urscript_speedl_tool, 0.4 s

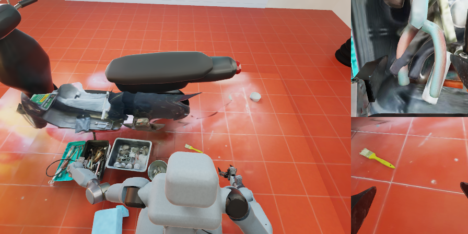R 402 1279 355, -16 58 80, 98 0 19, 101. L -787 1420 350, -27 95 18, 96 28 -3, 75. Camera 1512, 0 84 54, 100 -1 0

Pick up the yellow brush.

speedl(in_tool([-0.002, -0.022, 0.061, 0.02, -0.02, -0.03]), a=5) # right
rq_move(0) # right
speedl(in_tool([0.002, -0.004, -0.082, 0.00, 0.00, 0.00]), a=5) # left
rq_move(64) # left
